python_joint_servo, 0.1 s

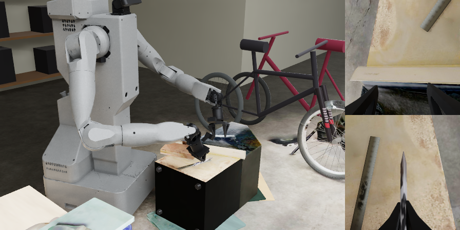R joints -17 -28 39 90 0 -51 44, 544 -44 69, 18 48 -86, 87 -49 -9, 7. L joints 26 43 -45 -93 -23 23 63, 574 175 115, 21 -31 -93, -97 7 -24, 59. Camera 984 -1645 908, -33 88 -34, 94 35 0
right.servo_j([-0.305, -0.490, 0.687, 1.577, -0.002, -0.883, 0.761])
right.gripper.move(0.007)
left.servo_j([0.461, 0.742, -0.791, -1.629, -0.393, 0.396, 1.099])
left.gripper.move(0.059)

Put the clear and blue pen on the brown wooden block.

right.servo_j([-0.304, -0.493, 0.683, 1.580, -0.010, -0.881, 0.766])
right.gripper.move(0.000)
